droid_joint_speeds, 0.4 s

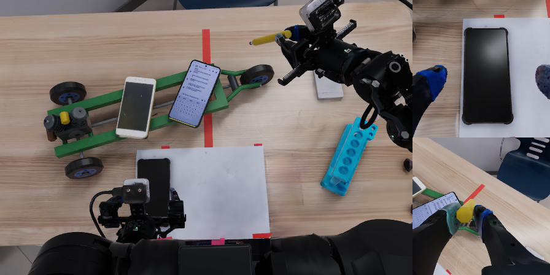R joints 38 58 -41 98 64 10 -31, 399 -119 297, 69 56 -46, 63 -78 -1, 13. L joints 41 -16 14 106 -12 16 9, 180 147 78, 76 -2 -65, -2 -100 1, 92. Camera 12 15 890, 33 1 -94, -4 -100 -2

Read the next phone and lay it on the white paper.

[0.00, 0.00, 0.00, 0.00, 0.00, 0.00, 0.00, 1.00, -0.42, -0.14, -0.12, 0.08, -0.13, -0.15, 0.50, 0.00]
